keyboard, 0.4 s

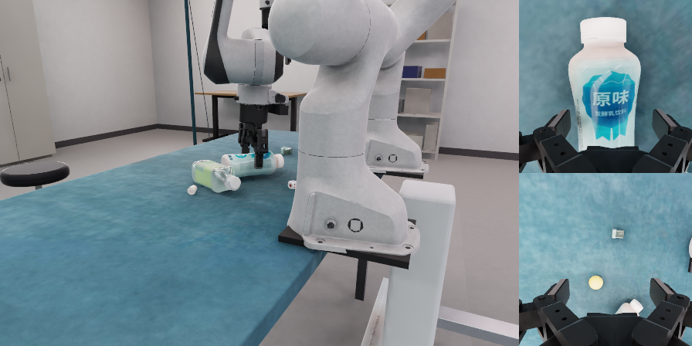R 45 -26 1187, 1 100 0, 90 -1 -43, 85. L -21 235 940, -4 100 -1, 41 1 -91, 85. Camera 276, 0 27 96, 100 0 0

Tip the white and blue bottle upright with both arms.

L> f1
